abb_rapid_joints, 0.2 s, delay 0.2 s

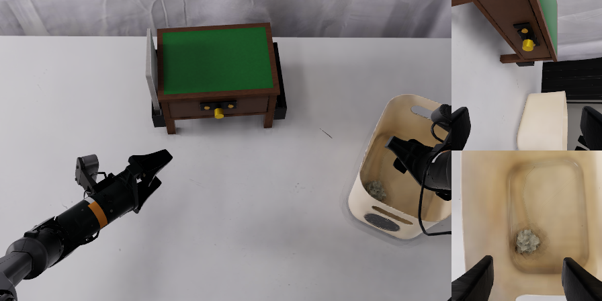R joints -11 84 -66 1 54 29, 347 -313 199, 41 -2 -91, -50 -84 -21, 56. L joints -6 94 -30 52 -53 -107, 358 137 159, 69 -66 -29, 10 -31 95, 90. Camera -9 8 972, 45 1 -89, 2 -100 0
T_ROB_R: MoveAbsJ [-10.8,84.5,-66.5,1.1,53.8,29.1], vmax, fine, tool0;
T_ROB_R: g_MoveTo 55.8;
T_ROB_L: MoveAbsJ [-5.6,93.7,-29.6,52.3,-53.4,-107.4], vmax, fine, tool0;
T_ROB_L: g_MoveTo 89.6;

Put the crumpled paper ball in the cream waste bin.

Stop;
